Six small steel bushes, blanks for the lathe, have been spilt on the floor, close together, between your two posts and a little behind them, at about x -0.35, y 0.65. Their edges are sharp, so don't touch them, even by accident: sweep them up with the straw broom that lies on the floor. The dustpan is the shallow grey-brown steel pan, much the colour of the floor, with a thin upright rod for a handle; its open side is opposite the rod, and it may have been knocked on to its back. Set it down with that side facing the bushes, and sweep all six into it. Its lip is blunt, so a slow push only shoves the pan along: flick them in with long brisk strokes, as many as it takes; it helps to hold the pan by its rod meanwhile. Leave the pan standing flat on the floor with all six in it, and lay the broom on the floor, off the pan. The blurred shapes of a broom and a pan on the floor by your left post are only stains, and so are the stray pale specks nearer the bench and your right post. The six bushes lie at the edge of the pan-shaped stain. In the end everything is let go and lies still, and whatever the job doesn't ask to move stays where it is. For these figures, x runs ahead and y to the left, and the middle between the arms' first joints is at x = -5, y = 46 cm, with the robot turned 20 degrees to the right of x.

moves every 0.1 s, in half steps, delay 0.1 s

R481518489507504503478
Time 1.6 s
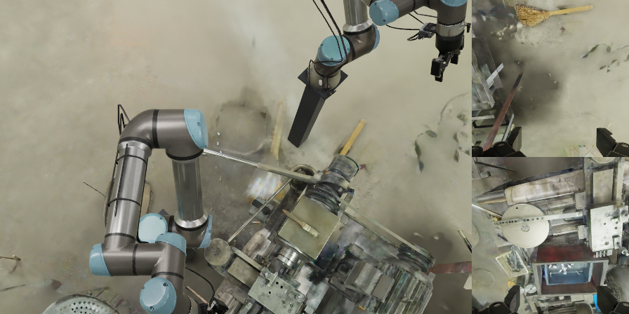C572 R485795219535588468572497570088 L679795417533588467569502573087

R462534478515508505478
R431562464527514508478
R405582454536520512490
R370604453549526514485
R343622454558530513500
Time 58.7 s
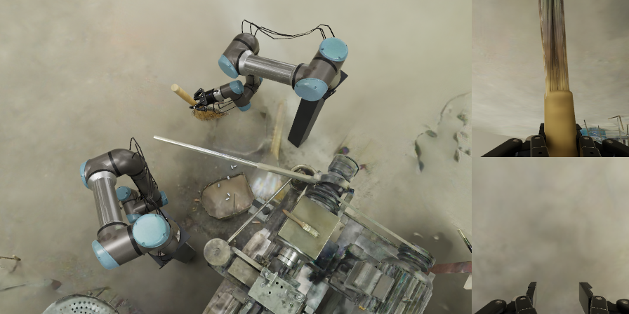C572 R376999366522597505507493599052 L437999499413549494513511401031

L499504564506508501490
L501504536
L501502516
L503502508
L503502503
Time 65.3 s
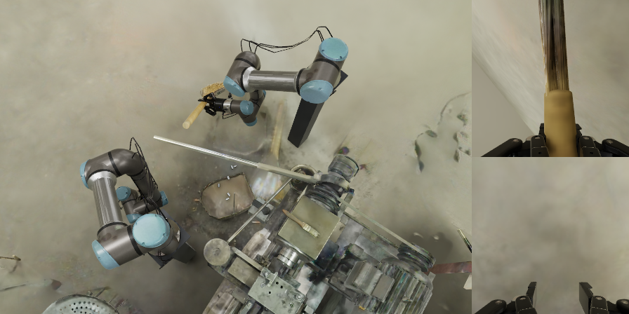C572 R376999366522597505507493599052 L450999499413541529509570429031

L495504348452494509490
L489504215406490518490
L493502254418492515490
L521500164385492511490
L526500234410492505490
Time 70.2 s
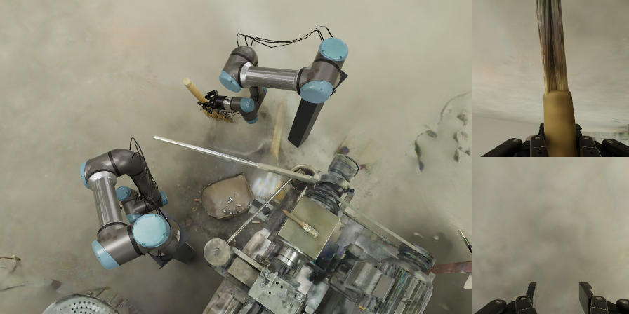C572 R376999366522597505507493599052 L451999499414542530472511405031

L548550535535504452490
L563582540542502442490
L575602543547502436490
L587616545548498430490
L599628544548498425490
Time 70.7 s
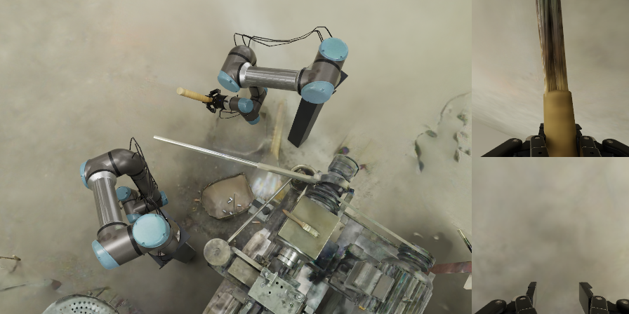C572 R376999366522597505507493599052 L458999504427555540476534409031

L608638543543496421490
L616644545540496417490
L627652545534496417490
L633660546531498415490
L639664547525500417490
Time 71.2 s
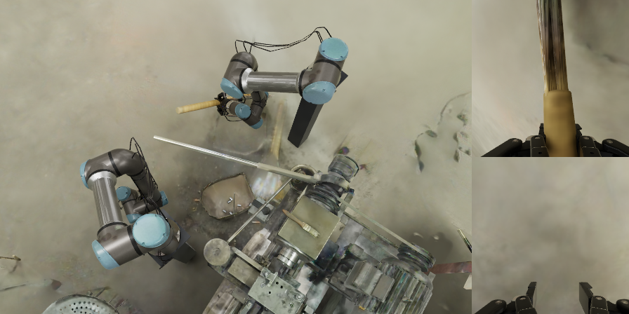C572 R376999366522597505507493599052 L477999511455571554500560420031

L645668545520504419490
L645670543516506422490
L645672539513508424490
L630668534511506434490
L615666527507506442490
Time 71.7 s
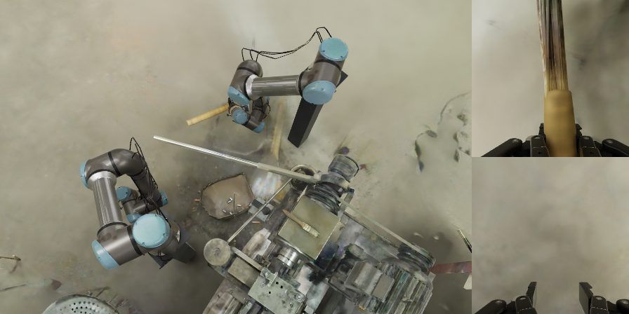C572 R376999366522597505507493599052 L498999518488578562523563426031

L584652519506504459490
L556638513504502473490
L534612507503500484490
L519590502502500492490
L511558501
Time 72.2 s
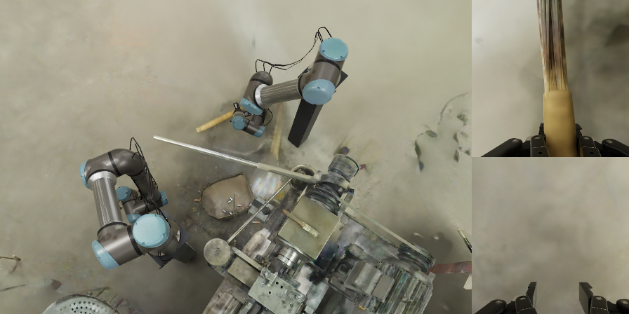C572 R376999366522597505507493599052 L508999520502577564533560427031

L506536501
L504518502501500498516
L502508501500500500516
L502504501500500500516
L500502500500500500516
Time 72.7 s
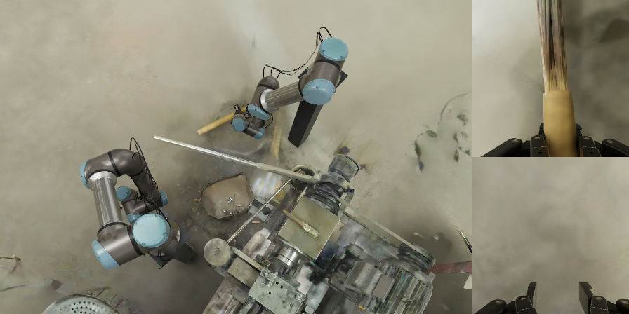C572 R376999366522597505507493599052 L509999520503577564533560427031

L500500500500500500516
hold
hold
hold
hold
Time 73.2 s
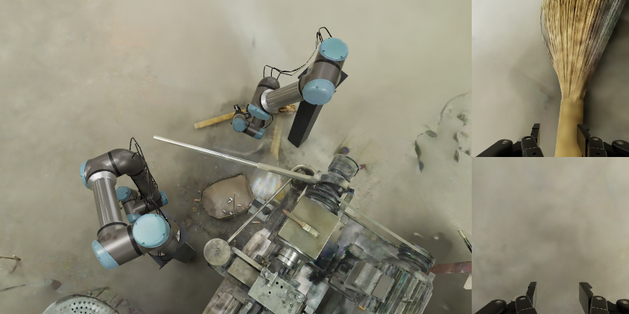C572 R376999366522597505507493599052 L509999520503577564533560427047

hold
hold
L497498503
hold
L502500490
L506500478
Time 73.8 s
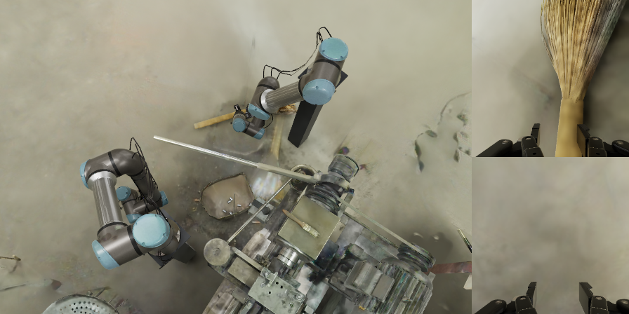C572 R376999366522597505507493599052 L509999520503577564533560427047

L509500467
L511500457
L513500453
L514502451
L514502451
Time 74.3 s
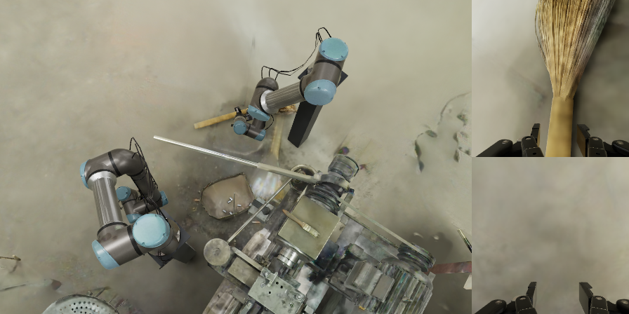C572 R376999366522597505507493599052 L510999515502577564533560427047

L516502452
L512502464
L509502476
L505502485
L504500491
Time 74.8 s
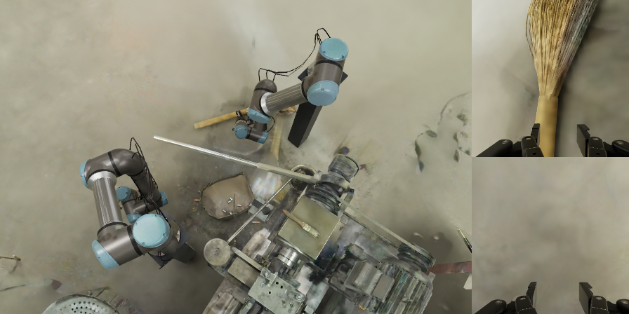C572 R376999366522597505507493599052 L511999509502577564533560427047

L503500495
hold
hold
L501472498
L500444500
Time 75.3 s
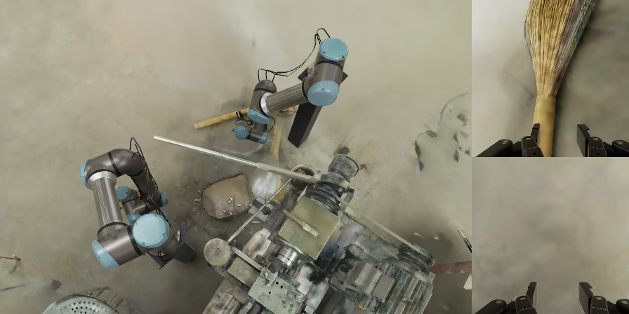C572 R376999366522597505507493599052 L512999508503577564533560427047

L499400488
L499366478
L500342462
L499328451
L499322445
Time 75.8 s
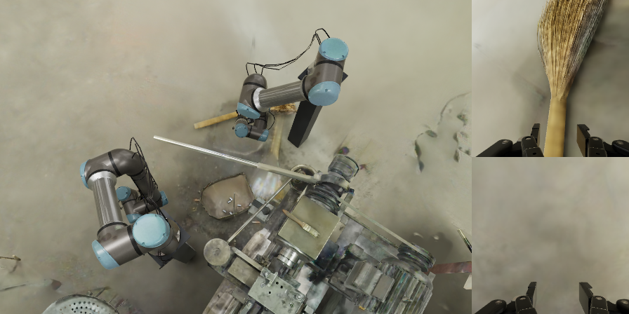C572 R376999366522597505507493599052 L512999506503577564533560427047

L499322440
L499340445500500500540
L500360452500500500540
L500400467500500500540
L500436480500500500540
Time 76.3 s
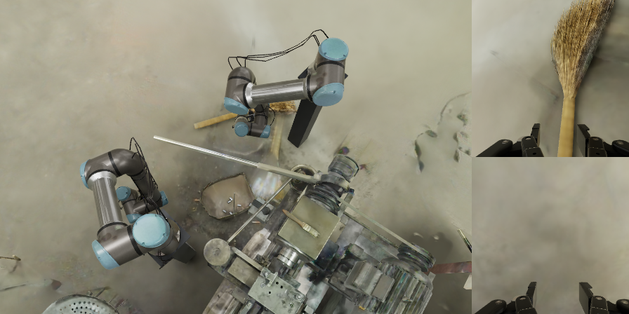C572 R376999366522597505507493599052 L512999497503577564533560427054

L499464488500500500532
L498484495500500500518
L499492497
hold
hold
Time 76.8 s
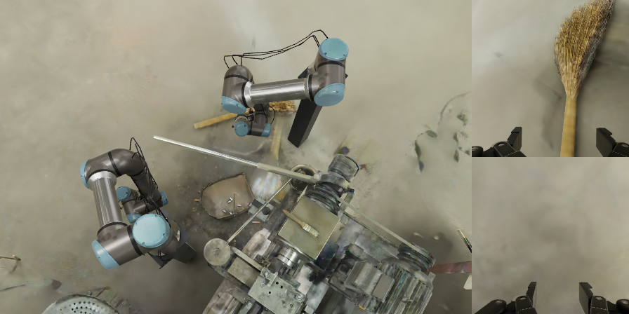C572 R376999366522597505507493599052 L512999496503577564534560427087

hold
hold
hold
hold
hold
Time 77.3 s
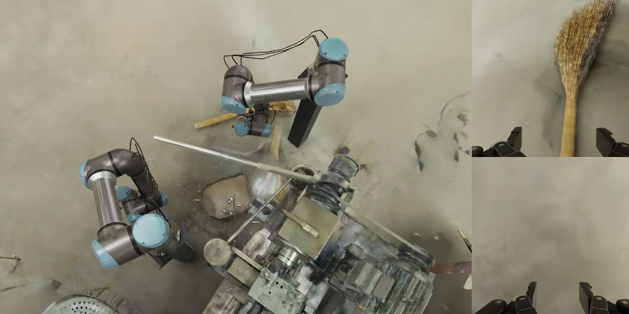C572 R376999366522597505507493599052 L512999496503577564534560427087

hold
hold
hold
hold
hold
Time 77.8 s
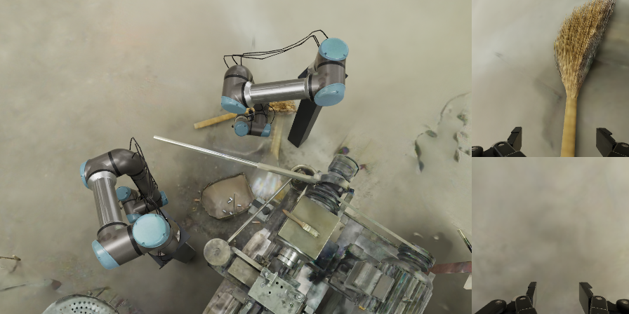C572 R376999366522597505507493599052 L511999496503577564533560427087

hold
hold
hold
hold
hold
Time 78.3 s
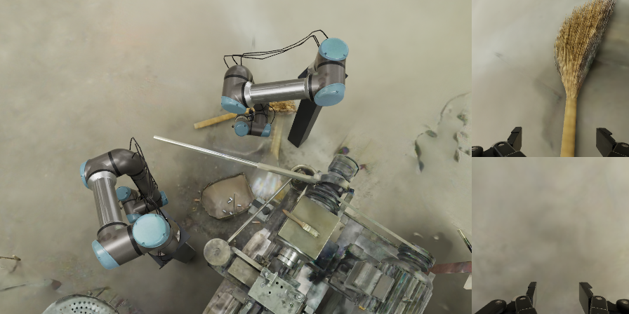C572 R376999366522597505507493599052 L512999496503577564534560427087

done
